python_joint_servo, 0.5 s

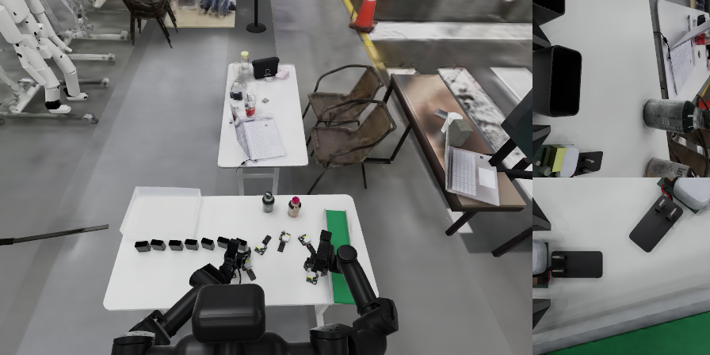R joints -23 -43 27 -77 -126 58 -76, 402 -329 29, 0 0 -100, -37 -93 0, 63. L joints -17 15 -47 -80 34 20 24, 526 8 21, 81 -28 -52, -32 -95 0, 71. Camera -62 -56 1307, 62 -4 -78, -3 -100 3
right.servo_j([-0.397, -0.753, 0.476, -1.344, -2.202, 1.013, -1.326])
right.gripper.move(0.063)
left.servo_j([-0.295, 0.261, -0.821, -1.397, 0.599, 0.344, 0.426])
left.gripper.move(0.071)

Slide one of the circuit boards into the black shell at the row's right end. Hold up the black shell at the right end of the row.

right.servo_j([-0.425, -0.769, 0.552, -1.322, -2.180, 0.981, -1.254])
left.servo_j([-0.316, 0.295, -0.847, -1.407, 0.608, 0.352, 0.377])
left.gripper.move(0.070)
